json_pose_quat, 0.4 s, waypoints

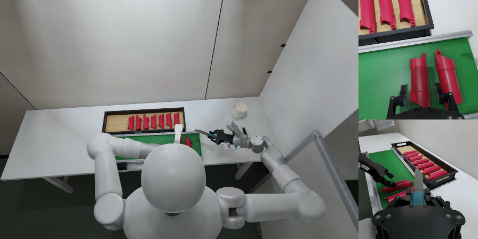R 422 -232 181, 45 82 -34, 88 -48 1, 23. L 409 -46 83, 60 -9 -80, -10 -99 4, 51. Camera -149 -12 1237, 54 -4 -84, -5 -100 1
{"right": {"position": [0.422, -0.232, 0.181], "rotation": [0.289, -0.703, -0.420, -0.496], "gripper": 0.023}, "left": {"position": [0.409, -0.046, 0.083], "rotation": [0.034, 0.947, -0.041, 0.317], "gripper": 0.051}}

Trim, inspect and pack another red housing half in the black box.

{"right": {"position": [0.422, -0.233, 0.181], "rotation": [0.289, -0.702, -0.421, -0.496], "gripper": 0.000}, "left": {"position": [0.430, -0.045, 0.059], "rotation": [0.031, 0.946, -0.045, 0.318], "gripper": 0.052}}
